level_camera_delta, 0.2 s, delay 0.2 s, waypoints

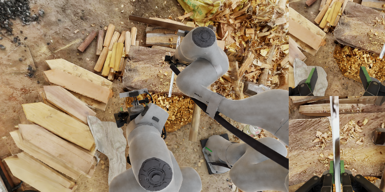R 224 810 229, 2 100 4, 99 -1 -17, 13. L 20 654 21, -10 90 43, 97 -1 24, 88. Camera 1031, 9 99 9, 100 -9 0

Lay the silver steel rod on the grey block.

R480551502496502503487
